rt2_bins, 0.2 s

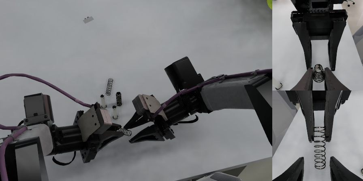R 341 33 76, -12 93 -35, 99 11 -4, 33. L 342 69 101, 9 -94 -34, -100 -10 2, 14. Camera 10 106 815, 51 -13 -85, -24 -97 0

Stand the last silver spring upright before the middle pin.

0 129 123 130 129 128 128 158 128 128 128 128 128 128 255
